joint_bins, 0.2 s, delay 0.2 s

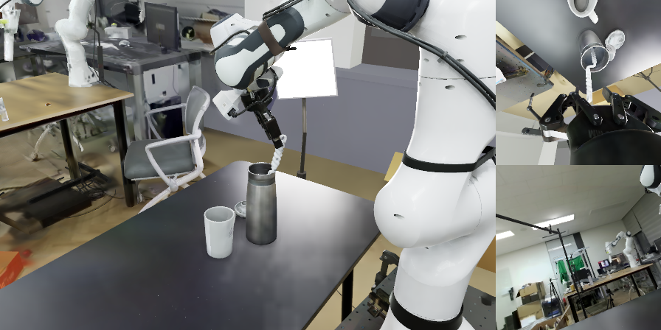R joints -22 9 11 -114 -25 111 122, 518 -197 322, -21 -34 -92, 85 -53 0, 60. Camera -163 629 757, 62 -66 -43, -73 -69 0

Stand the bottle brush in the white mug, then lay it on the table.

128 129 127 126 127 131 129 172
